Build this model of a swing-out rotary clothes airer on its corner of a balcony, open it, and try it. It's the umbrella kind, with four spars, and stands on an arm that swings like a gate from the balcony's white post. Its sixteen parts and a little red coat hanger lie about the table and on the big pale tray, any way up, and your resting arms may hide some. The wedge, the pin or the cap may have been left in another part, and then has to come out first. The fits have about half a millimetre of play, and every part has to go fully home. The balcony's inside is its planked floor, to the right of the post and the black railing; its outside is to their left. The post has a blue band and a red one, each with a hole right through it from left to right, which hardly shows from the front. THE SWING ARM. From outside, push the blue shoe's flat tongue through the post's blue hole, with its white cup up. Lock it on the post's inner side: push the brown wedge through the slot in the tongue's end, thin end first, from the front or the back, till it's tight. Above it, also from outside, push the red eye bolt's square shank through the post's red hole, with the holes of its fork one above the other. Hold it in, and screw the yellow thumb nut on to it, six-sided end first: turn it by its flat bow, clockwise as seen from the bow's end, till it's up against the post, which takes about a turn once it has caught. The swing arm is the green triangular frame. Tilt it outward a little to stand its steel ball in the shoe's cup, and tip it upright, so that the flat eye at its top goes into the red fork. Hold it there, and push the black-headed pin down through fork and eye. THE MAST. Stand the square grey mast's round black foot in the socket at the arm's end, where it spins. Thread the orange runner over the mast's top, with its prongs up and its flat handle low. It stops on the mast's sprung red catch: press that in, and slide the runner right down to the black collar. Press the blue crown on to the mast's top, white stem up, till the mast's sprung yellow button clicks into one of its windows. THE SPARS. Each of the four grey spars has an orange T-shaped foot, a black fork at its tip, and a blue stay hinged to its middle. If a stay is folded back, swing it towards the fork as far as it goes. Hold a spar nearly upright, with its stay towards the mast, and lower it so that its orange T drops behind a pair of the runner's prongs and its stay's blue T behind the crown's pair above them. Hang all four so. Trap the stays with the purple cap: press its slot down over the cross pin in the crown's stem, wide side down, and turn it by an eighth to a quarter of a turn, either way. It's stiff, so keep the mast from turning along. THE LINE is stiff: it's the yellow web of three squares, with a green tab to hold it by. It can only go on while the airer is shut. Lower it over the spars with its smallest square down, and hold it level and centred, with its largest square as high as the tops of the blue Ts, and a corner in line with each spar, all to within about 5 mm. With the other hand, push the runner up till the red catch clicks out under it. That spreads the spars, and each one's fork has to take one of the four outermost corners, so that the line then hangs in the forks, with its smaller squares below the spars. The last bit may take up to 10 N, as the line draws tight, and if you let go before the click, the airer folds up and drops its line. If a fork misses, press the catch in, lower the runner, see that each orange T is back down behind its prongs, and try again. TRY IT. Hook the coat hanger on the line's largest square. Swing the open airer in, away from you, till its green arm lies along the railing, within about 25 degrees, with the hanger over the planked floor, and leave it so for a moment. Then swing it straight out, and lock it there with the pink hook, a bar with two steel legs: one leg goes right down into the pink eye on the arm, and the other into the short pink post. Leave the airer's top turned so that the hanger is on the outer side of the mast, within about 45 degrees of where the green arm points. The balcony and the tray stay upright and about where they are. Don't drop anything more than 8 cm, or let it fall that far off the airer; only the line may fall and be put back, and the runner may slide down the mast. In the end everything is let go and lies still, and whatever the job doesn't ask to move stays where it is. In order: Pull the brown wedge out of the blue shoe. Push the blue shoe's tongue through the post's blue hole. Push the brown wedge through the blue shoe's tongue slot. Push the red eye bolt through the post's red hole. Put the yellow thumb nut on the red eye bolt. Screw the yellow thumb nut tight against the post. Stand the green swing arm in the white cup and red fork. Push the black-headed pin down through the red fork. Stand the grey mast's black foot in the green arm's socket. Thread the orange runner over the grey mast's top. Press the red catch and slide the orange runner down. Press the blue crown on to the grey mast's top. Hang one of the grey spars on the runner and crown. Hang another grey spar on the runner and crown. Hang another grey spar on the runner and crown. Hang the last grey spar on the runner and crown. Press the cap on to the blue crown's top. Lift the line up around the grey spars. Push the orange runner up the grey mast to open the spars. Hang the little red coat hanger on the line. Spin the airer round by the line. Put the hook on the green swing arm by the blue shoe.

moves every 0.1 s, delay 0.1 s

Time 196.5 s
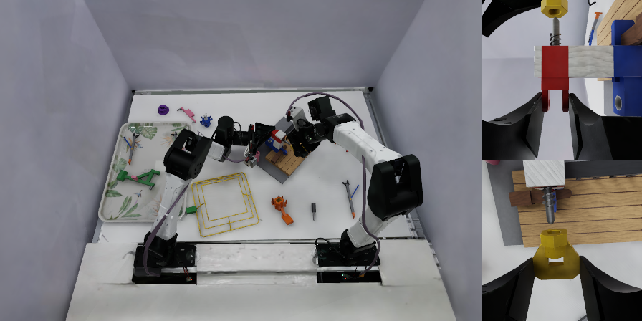C560 R556716388462586534566499575050 L536715409600498496502600500027

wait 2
R498500501
R496500502
R495500502
R494499503
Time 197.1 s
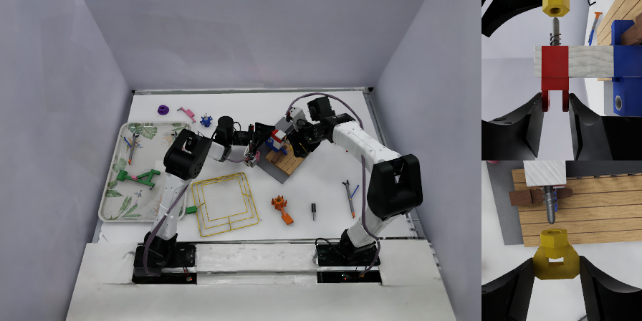C560 R556716388463586534566500575050 L536715409600498496502600500027

R496498503
R498498503
R499499502
R500499502
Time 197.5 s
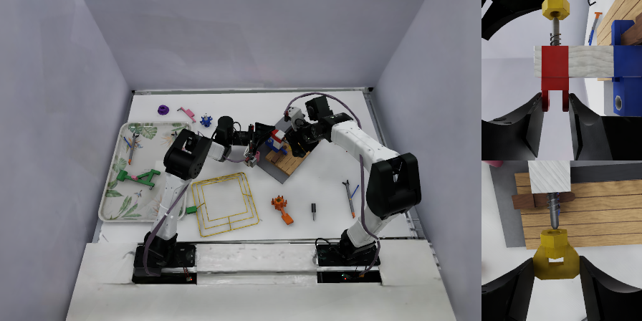C560 R554716389462586534566500575050 L536715409600498496502600500027

R500499502
R500499502
R500499502
R500499502
hold
R500499502
R500500502
R499500502
R499500502
R498499503
R498499503
R496499503
R496500503
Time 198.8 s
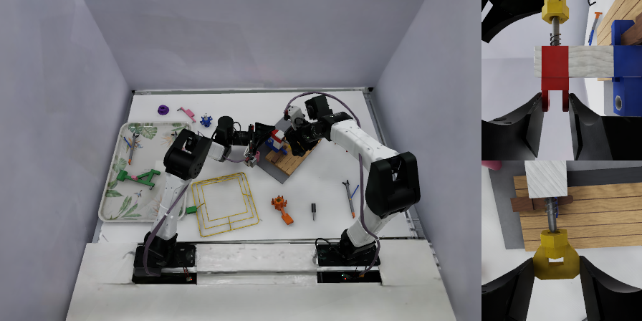C560 R554716389463586534566499575050 L536715409600498496502600500027

R494500504
R494499504
R495499503
R497499501
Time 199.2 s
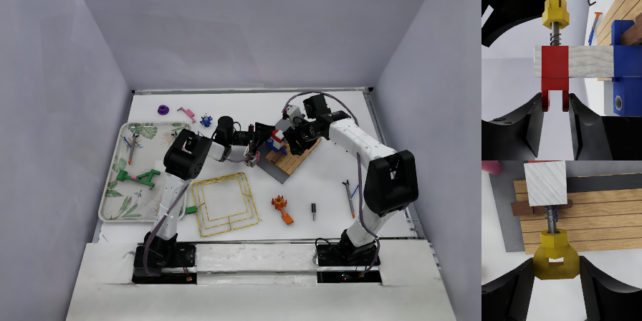C560 R553716390463586534566499575050 L536715409600498496502600500027

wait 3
R497499503501499500490 L501500500
R495498505 L502500499
R493498507502498500490 L503500498
R493498508 L504500498
